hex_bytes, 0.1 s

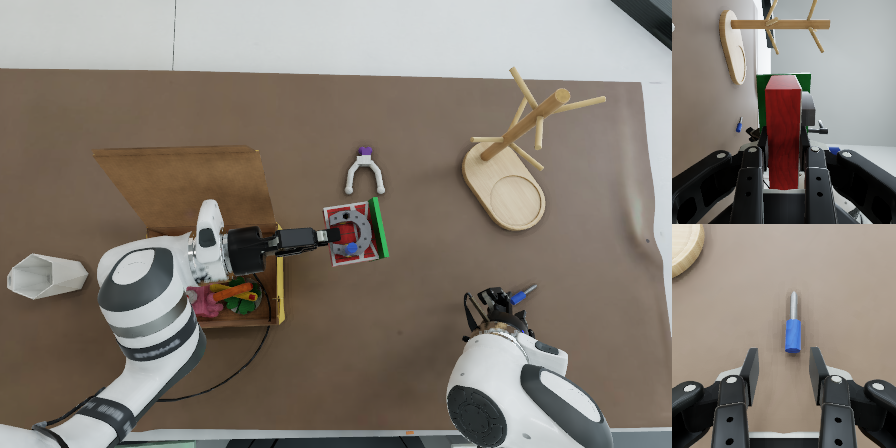R 368 688 -56, 57 76 32, 54 -5 -84, 40. L 7 561 66, 98 7 17, 7 -100 2, 28. Camera 751, 2 99 15, 100 -2 0

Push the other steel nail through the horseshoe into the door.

7FF81781D7F982480C8A1800800800800800800FFF
